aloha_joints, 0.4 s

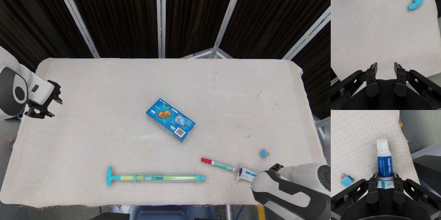R joints -25 0 -7 -170 -1 170 35, 268 -416 36, -1 0 -100, -93 36 1, 34. L joints 10 -4 10 -133 1 129 82, 471 417 226, 0 0 -100, -95 31 0, 44. Camera 233 3 870, 37 1 -93, 6 -100 1
[0.173, -0.062, 0.168, -2.320, 0.010, 2.258, 1.432, 0.52, -0.429, 0.006, -0.126, -2.969, -0.016, 2.963, 0.618, 0.41]

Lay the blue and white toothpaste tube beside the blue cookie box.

[0.173, -0.062, 0.168, -2.320, 0.010, 2.258, 1.432, 0.52, -0.334, -0.138, -0.056, -2.874, -0.015, 2.735, 0.784, 0.00]
